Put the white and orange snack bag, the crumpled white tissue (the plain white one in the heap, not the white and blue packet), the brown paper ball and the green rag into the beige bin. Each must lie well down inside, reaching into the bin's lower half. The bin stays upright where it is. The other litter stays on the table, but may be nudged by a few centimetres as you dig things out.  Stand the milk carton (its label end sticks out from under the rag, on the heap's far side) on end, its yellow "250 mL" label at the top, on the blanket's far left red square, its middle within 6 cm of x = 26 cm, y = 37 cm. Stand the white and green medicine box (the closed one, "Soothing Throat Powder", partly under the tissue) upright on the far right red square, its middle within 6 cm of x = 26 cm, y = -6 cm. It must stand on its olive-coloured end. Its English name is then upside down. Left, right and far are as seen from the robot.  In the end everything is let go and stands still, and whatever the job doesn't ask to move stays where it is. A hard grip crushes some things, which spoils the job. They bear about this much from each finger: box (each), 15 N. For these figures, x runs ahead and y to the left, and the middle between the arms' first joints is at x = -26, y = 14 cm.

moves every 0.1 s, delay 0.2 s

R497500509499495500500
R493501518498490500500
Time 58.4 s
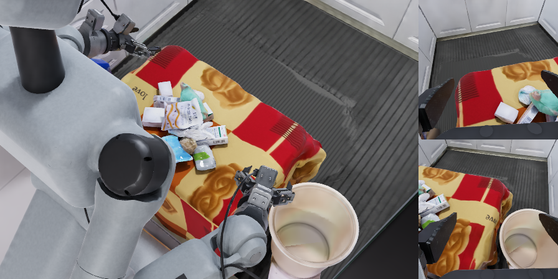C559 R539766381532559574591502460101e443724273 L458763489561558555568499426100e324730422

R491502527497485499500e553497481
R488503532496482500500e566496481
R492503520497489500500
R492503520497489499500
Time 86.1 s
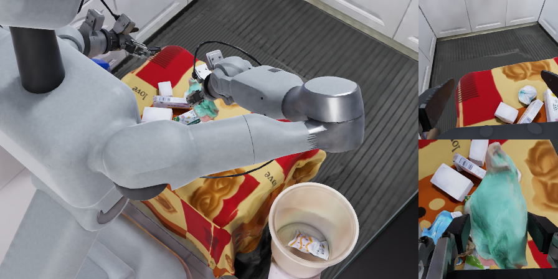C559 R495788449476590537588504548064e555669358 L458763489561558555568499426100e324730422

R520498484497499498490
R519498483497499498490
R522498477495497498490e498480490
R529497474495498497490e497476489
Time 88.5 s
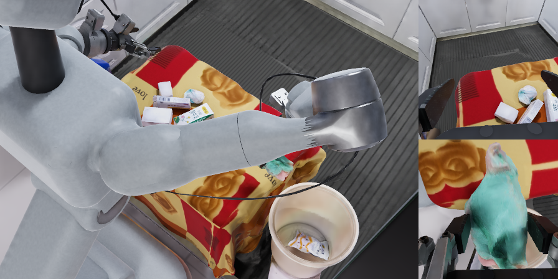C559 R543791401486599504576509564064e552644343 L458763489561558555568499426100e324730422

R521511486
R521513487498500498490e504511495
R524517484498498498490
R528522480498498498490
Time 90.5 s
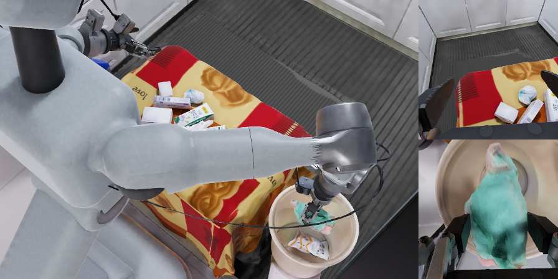C559 R575828374496600494565507576064e557672347 L458763489561558555568499426100e324730422

R510523494
R509523497501499498490e498523500
R508530500502498498490e497530501
R505538496
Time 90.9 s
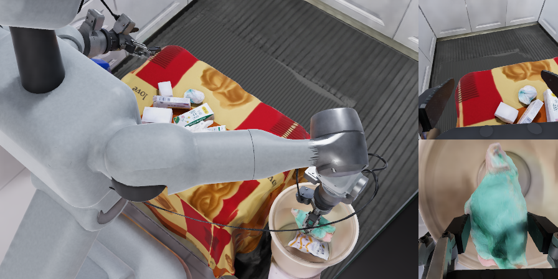C559 R578839373497600495563506578064e557682350 L458763489561558555568499426100e324730422

R507524497
R507523500502499498490
R508530501503498498490
R503538497
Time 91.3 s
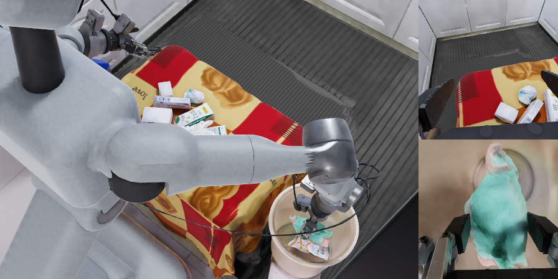C559 R579851373498600497561503579064e555693353 L458763489561558555568499426100e324730422

R506524498
R508522499501499498490e492525497
R509524500502499498490e490529497
R504527498
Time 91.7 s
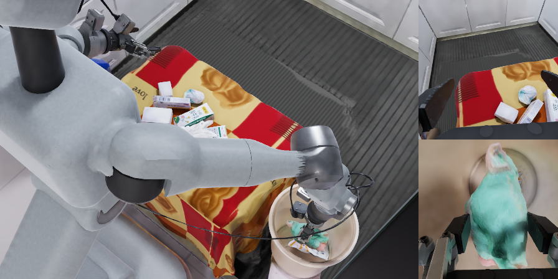C559 R579862372499600498559502581064e551704355 L458763489561558555568499426100e324730422

R506522499501500498490
R508514500
R507511499
R506510500
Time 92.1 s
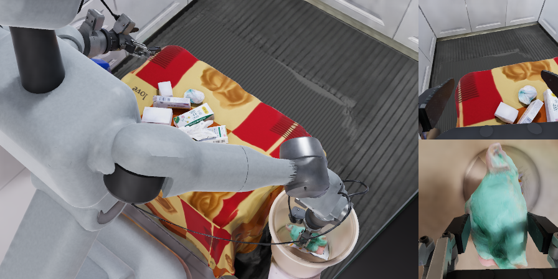C559 R578871372499600499558501581064e547713355 L458763489561558555568499426100e324730422

R505509500
R505507499501500499490
R506506499
R506506499
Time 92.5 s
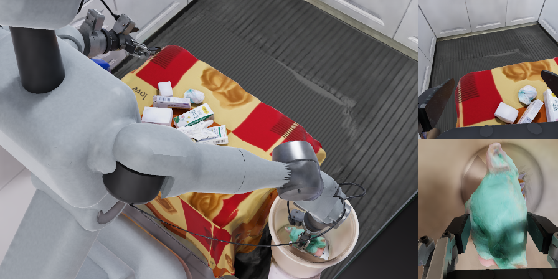C559 R578875372499600500558500581064e544718356 L458763489561558555568499426100e324730422

R505506500
R505506500
R505503499500500499530
R505500500500500499530
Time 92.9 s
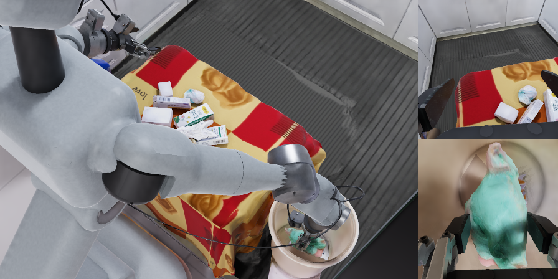C559 R578878372499600500558500582064e543721356 L458763489561558555568499426100e324730422

R505499500500500499523
R505499500500500500507
R505499501
R506499500
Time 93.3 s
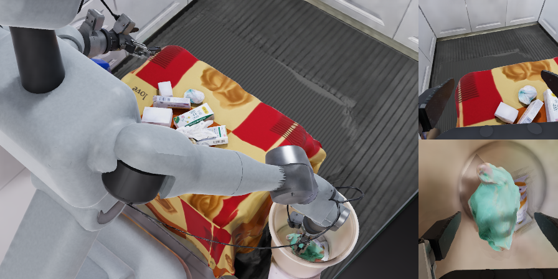C559 R578878372499600500557501582093e542722356 L458763489561558555568499426100e324730422

R503499500
hold
hold
hold
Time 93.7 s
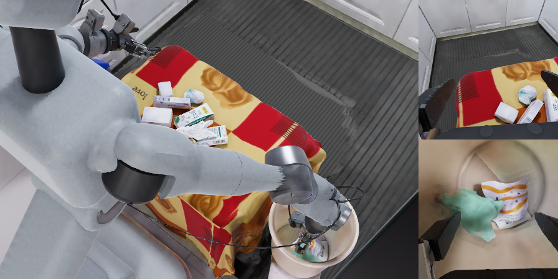C559 R579878372499600500558500582093e542723356 L458763489561558555568499426100e324730422

hold
hold
R499486499497500501500
R499472499495500503500
R499453503494500506500
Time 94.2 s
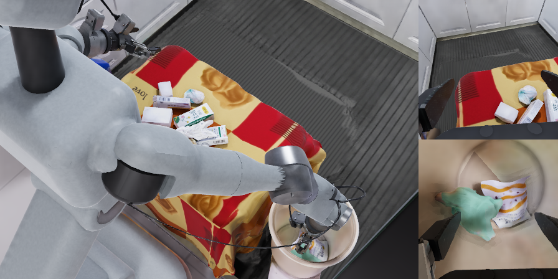C559 R579876371499600498558502581093e543719356 L458763489561558555568499426100e324730422

R497444502492500508500
R497440504491500508500
R496441505491500507500e516458493
R492442509493498507500e513461491
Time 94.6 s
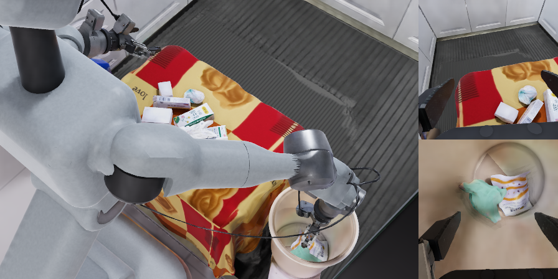C559 R580855371490599487558517580093e551704356 L458763489561558555568499426100e324730422

R489443517496498507500
R485446527497496505500
R483450531498495504500
R477457537501493503500e503471499
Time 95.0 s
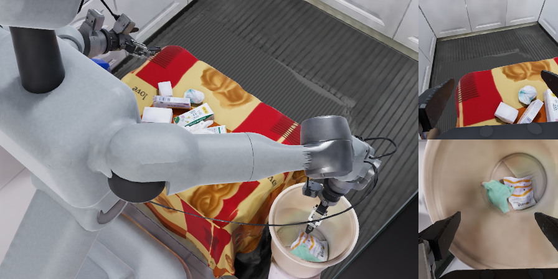C559 R577833376483596477554529579093e555689355 L458763489561558555568499426100e324730422

R475463542503492502500e502475498
R473472541505493502500
R478479534504493500500
R479483530504493500500
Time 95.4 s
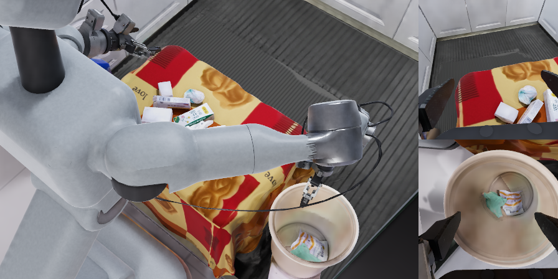C559 R570818391482596478546528584093e556678356 L458763489561558555568499426100e324730422

R484489522503495500500
R484489521503495500500
R481486523503494500500
R477483530505493500500e500493499
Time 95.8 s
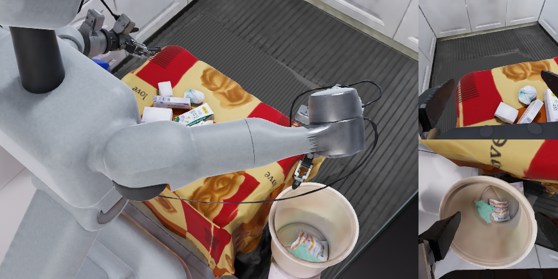C559 R564813399484597481540524588093e556674357 L458763489561558555568499426100e324730422

R483488521504495500500e501497497
R479488517504495501500
R476486518505493500500
R472483524506491499500
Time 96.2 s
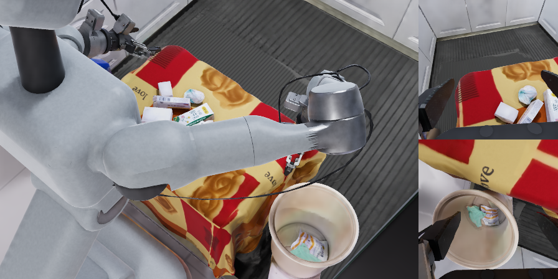C559 R558808408486598485534519592093e556671358 L458763489561558555568499426100e324730422

R479488516504494500500
R476489514505493500493e501496494
R472488515506492499493
R463484518507490500494
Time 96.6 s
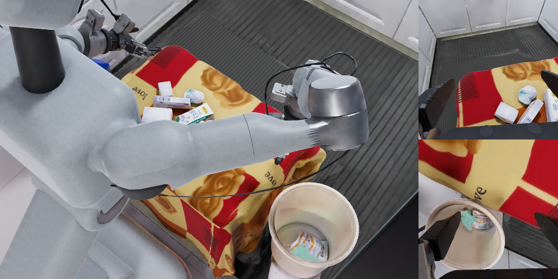C559 R550803416489599491525512596092e555667357 L458763489561558555568499426100e324730422

R474488512505493500500
R474489509506493499493
R470489509507491498494
R461486510508489500500e502499490
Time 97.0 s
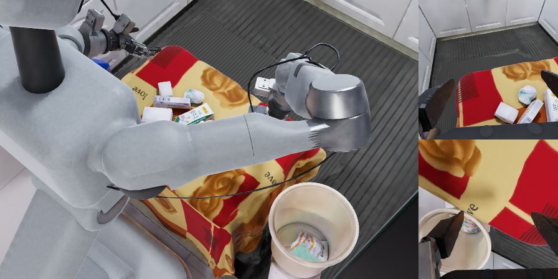C559 R541798422491600499516503599084e556665355 L458763489561558555568499426100e324730422

R472490506505492500500e502502491
R472492504505493500493
R466491505507491499493
R459487505509489499495
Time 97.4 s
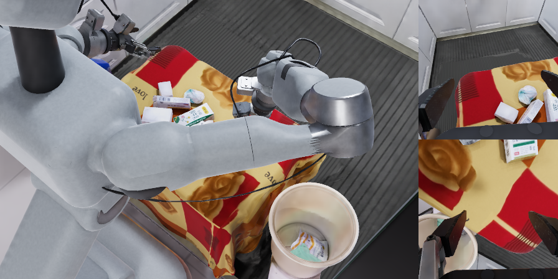C559 R530794425493600506504494600079e556664352 L458763489561558555568499426100e324730422

R459486506509489499492
R459487505508489500493
R462488505508489499495e501504496
R474492502505493499500e501505496
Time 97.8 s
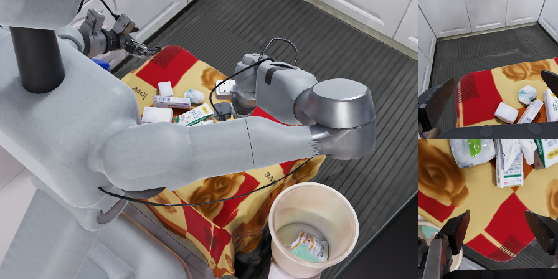C559 R516790428493598518490482598069e556663351 L458763489561558555568499426100e324730422

R476494500504494501493
R480494501504494500493
R480494501504495500495
R482494501503496500500
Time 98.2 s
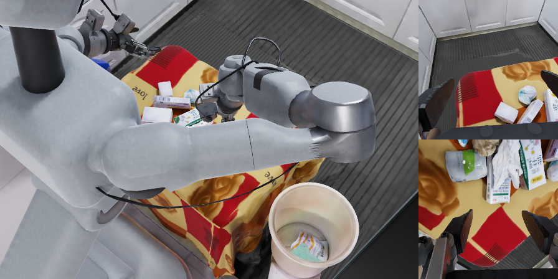C559 R508787430492597524481475595062e556664350 L458763489561558555568499426100e324730422

R485495501503496500500
R487495501502496500500
R489496500502497500500
R490496501502497499500
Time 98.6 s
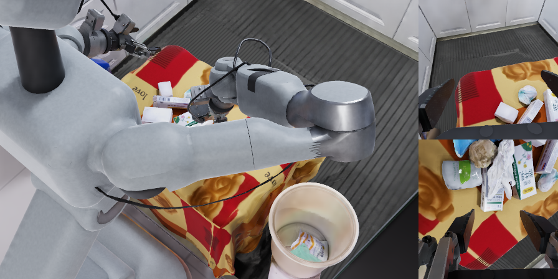C559 R503785431491596527477472593061e556664351 L458763489561558555568499426100e324730422

R490497500502497500500
R489497500502497500500
R491497500
R494498499
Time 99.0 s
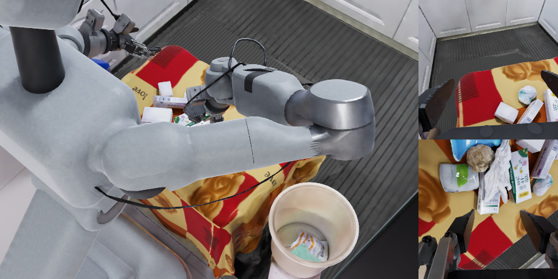C559 R501785431491595529474470592061e556664351 L458763489561558555568499426100e324730422

R496498499
R496499499
R496499499
R496499499
R497499499
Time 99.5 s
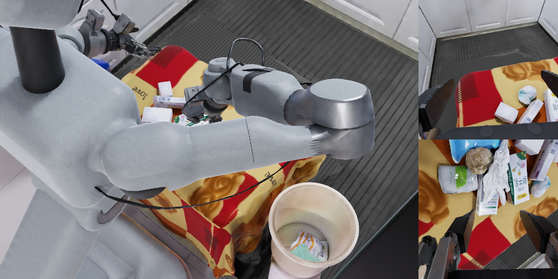C559 R500784431491595529474469592061e556663352 L458763489561558555568499426100e324730422

hold
hold
hold
hold
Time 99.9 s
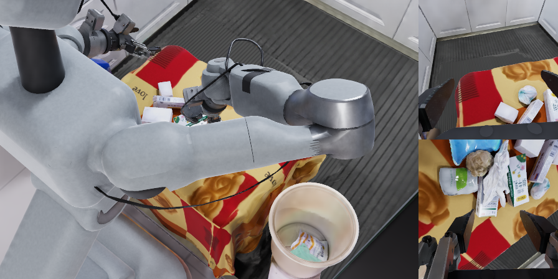C559 R499784431491595529473469591061e556664353 L458763489561558555568499426100e324730422

R500510504
R499521508
R501532510499502500500
R503537510
R503534509500502500500e499527512
R503534509e498528510
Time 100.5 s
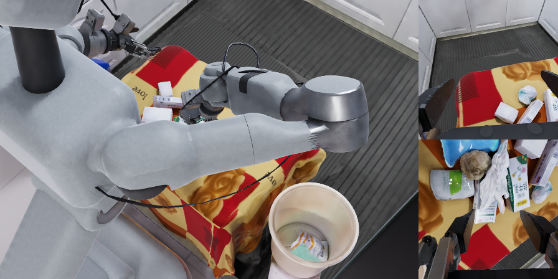C559 R497794435490595530473468591061e555670358 L458763489561558555568499426100e324730422

R501535511
R502527509
R504520506
R504517506
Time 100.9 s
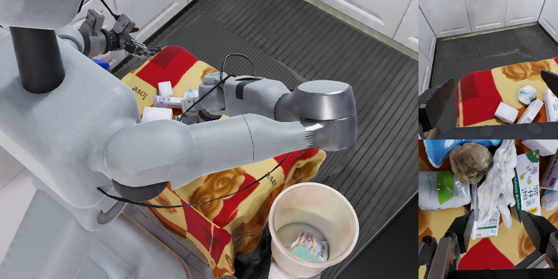C559 R496806438490595530474468591061e554678364 L458763489561558555568499426100e324730422

R503512503499501500493
R503506501499501500493
R504502501500501500486
R503502501500501500486
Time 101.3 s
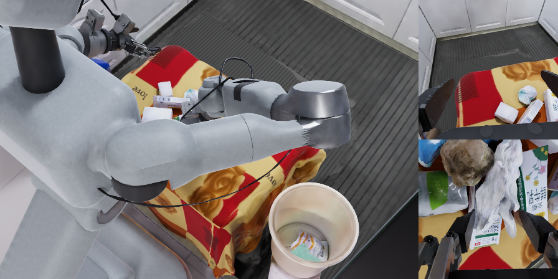C559 R496810439490595530474468591056e553681366 L458763489561558555568499426100e324730422

R503502501500501500486
R504502500500501500486
R503501500500501500493
R502501500500500500493
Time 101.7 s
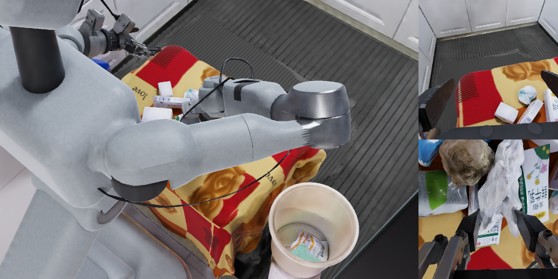C559 R496810440490595530475468591047e553682366 L458763489561558555568499426100e324730422

R501491500500500500493
R501481500
R501466499
R501458497e506482478
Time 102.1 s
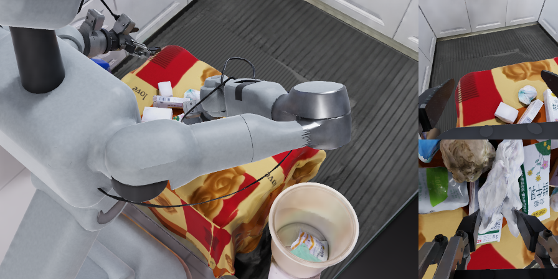C559 R498807440491595530476469592047e554679363 L458763489561558555568499426100e324730422

R511455489e508480464
R519456482
R513473487
R502490496
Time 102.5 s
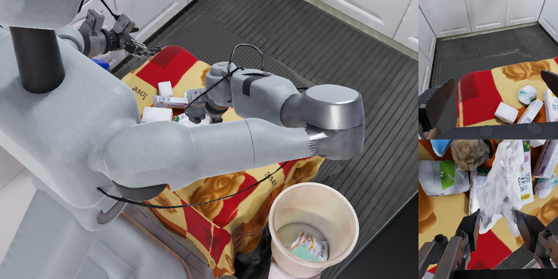C559 R504791436491595530476469592047e556673355 L458763489561558555568499426100e324730422

R494499497
R496499498
R496499498
R496499498
